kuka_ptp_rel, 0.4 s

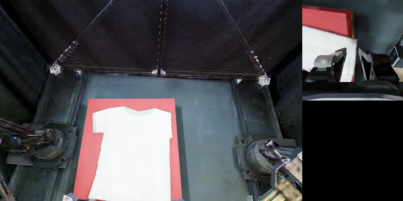R joints 40 23 -3 -33 70 46, -216 -47 108, 37 35 -86, -92 -3 -40, 23. L joints -65 4 30 43 68 -81, -220 216 110, 35 -55 -76, 92 2 40, 23. Camera -154 21 848, 45 1 -89, 6 -100 1

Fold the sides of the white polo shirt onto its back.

R: PTP_REL {A1 0.27, A2 -0.27, A3 0.01, A4 0.00, A5 0.17, A6 0.07}
R: GRIP(24.0)
L: PTP_REL {A1 -0.40, A2 0.01, A3 -0.22, A4 -0.15, A5 0.32, A6 0.01}
L: GRIP(23.9)
